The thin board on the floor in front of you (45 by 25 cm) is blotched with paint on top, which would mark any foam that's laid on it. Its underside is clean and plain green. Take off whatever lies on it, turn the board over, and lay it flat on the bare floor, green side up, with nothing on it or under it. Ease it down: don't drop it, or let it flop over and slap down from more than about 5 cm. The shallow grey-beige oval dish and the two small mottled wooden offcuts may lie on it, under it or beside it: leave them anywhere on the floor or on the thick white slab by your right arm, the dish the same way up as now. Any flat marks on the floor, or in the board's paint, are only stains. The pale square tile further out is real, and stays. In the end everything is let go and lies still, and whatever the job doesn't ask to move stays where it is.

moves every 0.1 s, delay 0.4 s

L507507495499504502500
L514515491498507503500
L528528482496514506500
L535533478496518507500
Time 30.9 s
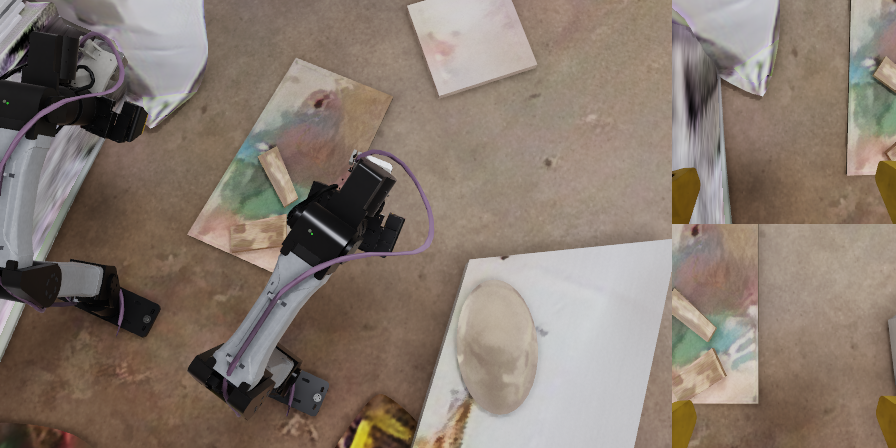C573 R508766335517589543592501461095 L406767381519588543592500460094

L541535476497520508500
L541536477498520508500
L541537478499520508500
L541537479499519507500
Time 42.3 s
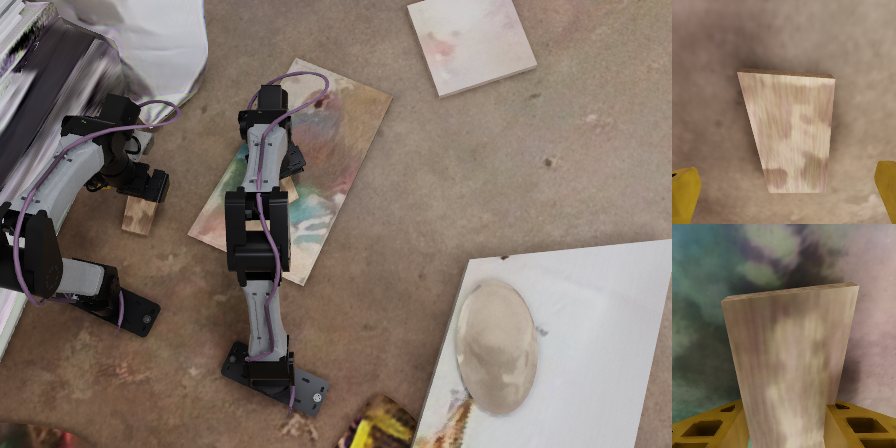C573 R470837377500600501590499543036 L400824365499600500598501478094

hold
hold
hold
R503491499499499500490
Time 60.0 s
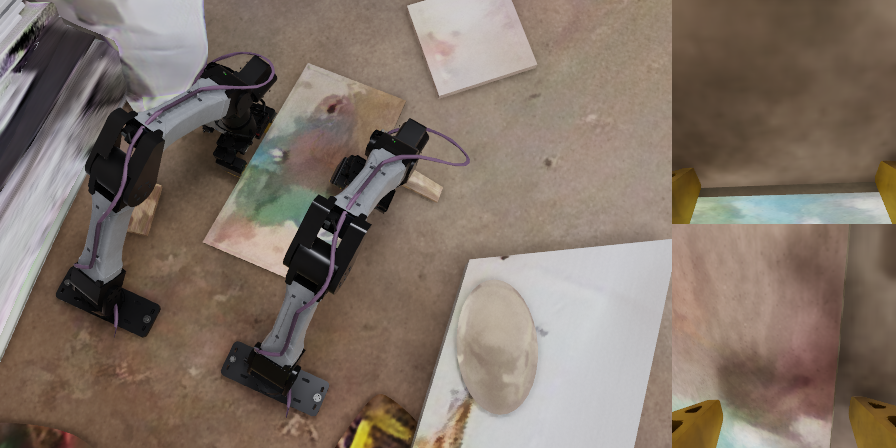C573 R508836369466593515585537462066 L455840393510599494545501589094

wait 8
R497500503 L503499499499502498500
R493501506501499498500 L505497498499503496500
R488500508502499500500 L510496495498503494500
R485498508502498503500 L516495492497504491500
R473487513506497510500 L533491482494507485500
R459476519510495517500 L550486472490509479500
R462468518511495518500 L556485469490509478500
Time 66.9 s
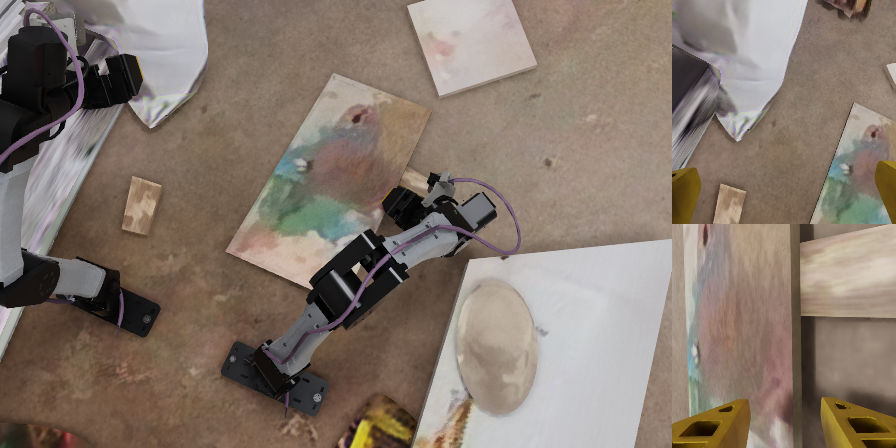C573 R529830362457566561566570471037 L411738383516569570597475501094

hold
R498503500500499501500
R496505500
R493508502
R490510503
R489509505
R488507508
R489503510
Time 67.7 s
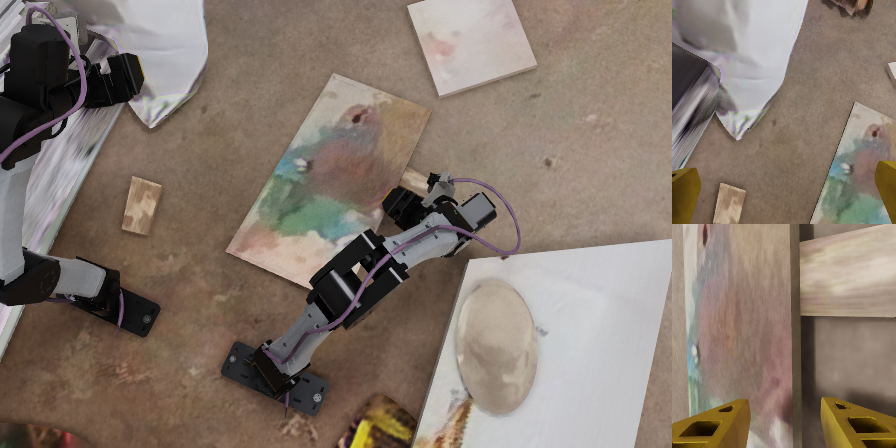C573 R528831362456566561565570471037 L411738383516570570597475502094

R491501509
R493499509
R493500507
R493500506
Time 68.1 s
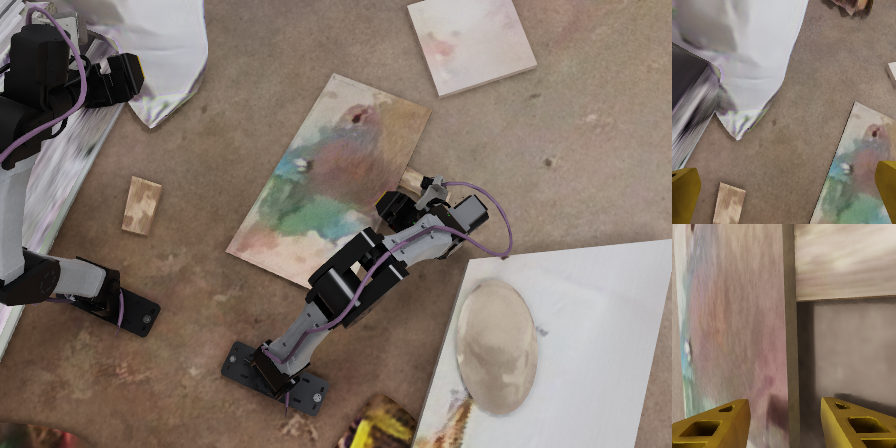C573 R524835362455566560564571470037 L411738383516570570597475502094

R494500506
R495500505
R497500504
R499501502501499500463
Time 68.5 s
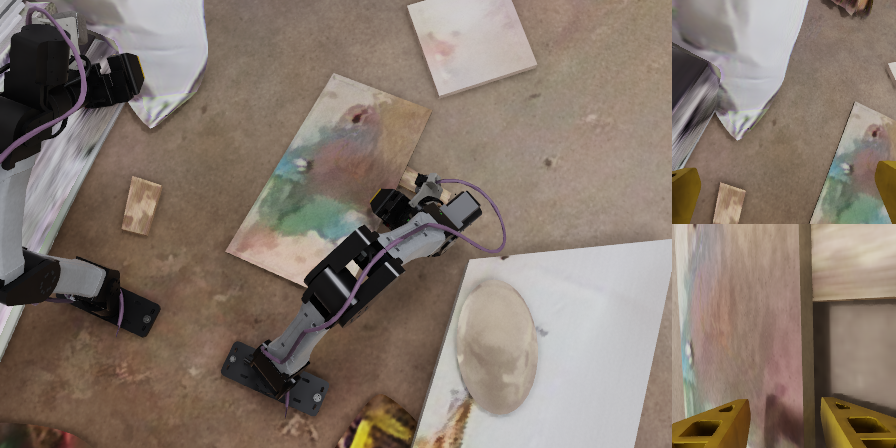C573 R523835363456566561564571470037 L411738383516570570597475502094

R501503501501499501463
R500501502502498502481
R500503502502498502481
R500503502502498502481
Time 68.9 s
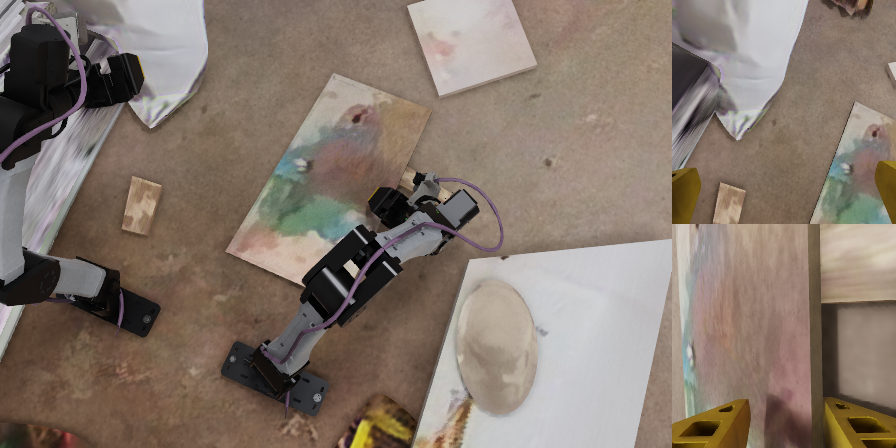C573 R523835364457567561565570470020 L411738383516570570597475502094

R500503502502498502490
R499503502502498502490
R499503503501498502490
R499503503501497502490
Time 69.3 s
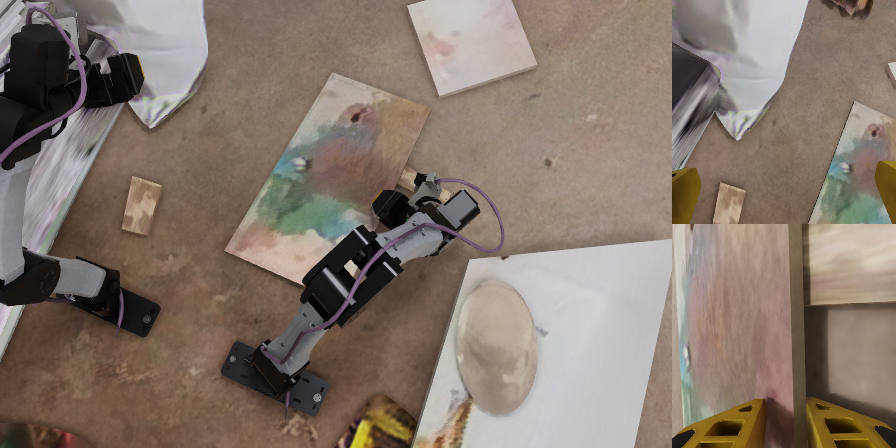C573 R523835364457566561564570470020 L411738383516570570597475502094

R499503502501498501490
R500503502
R500501502
R500501502
R500501502
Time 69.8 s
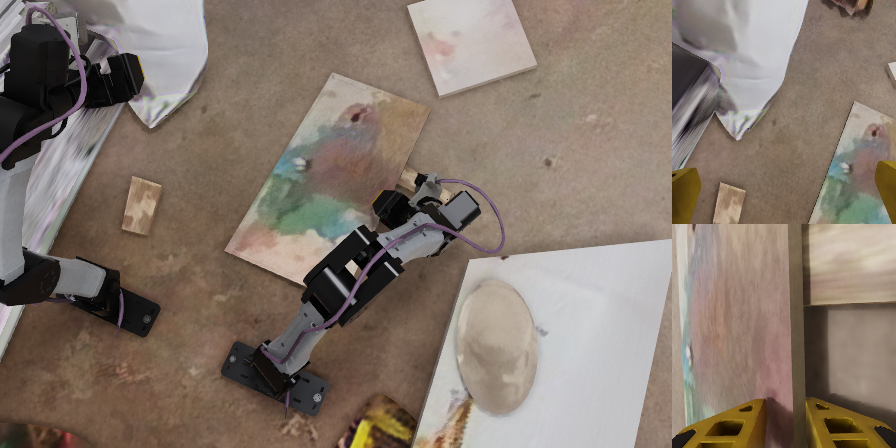C573 R523835364455565562563572471019 L411738383516570570597475502094

R500501502
hold
hold
R500494501502499503490
R499488501504499507490
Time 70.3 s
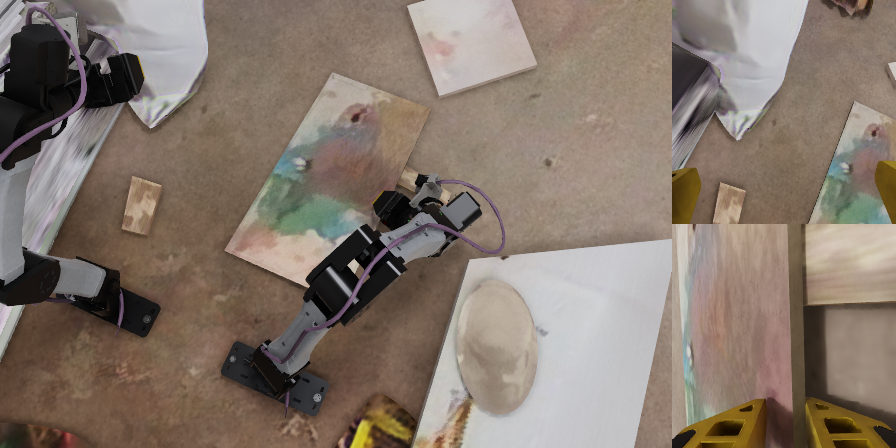C573 R523836364455564562563572471019 L411738383516570570597475502094

R498478501506499512490
R497470500508500516490
R495461501510500518490
R492454502511501519484
R489449504510501515486
R486444506509501513487
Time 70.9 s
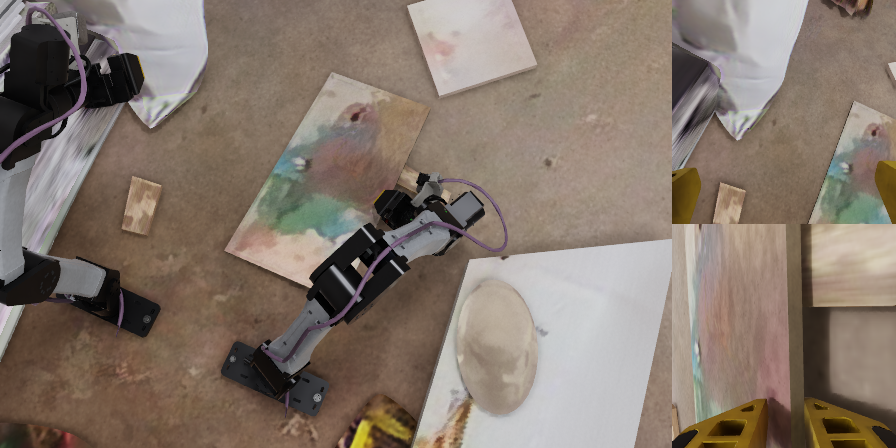C573 R523833364449561561558576473017 L411738383516570570597475502094

R481439508507501507488
R475431510505501502489
R469426512502502496489
R465428513499501490490
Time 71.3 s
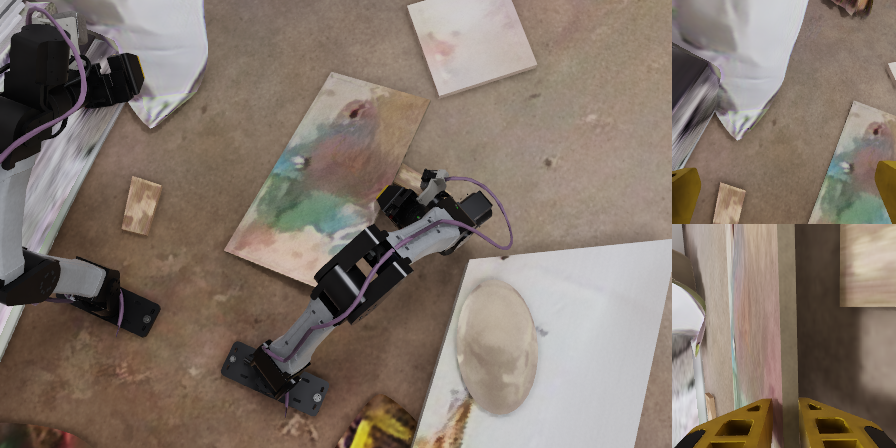C573 R522825364443552563550583476012 L411738383516570570597475502094

R465437513496501485491
R466446512494502482491
R469449512493503481492
R469449510492503480492
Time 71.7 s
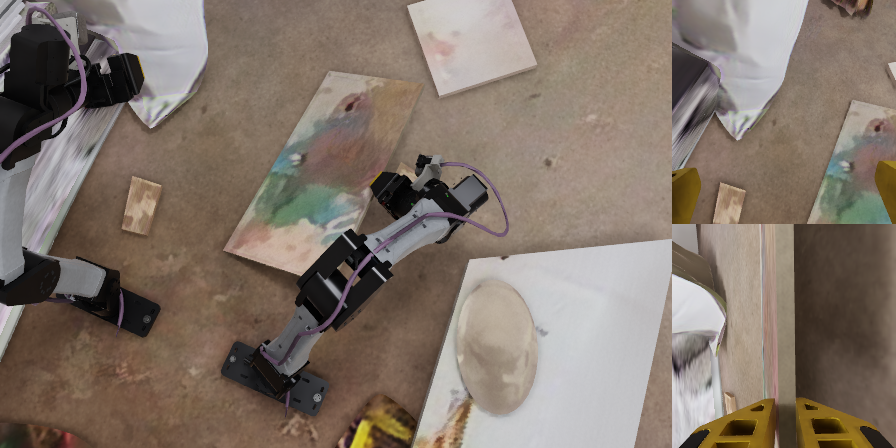C573 R515809368446555563554581476009 L411738383516570570597475502094

R470447509493503481492
R473443506494503481492
R479443503496504482492
R485442500498505484493
